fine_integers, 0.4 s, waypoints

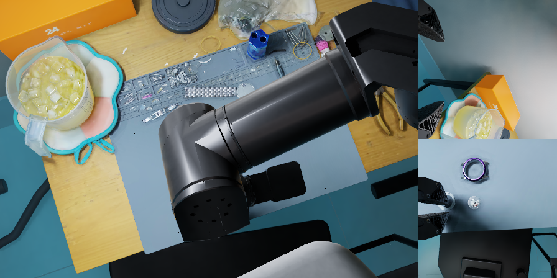R 233 12 16, 0 0 -100, -100 -9 0, 11. L 376 446 167, 75 -29 -59, -38 -92 -3, 92. Camera 192 19 962, 16 -3 -99, -17 -99 0
23256,1179,1554,-23141,21187,-43,1082,37575,44633,16723,26180,-5397,13352,9240

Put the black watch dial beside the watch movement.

23321,1136,2627,-23099,21240,-51,1236,37575,44633,16723,26180,-5397,13352,9240
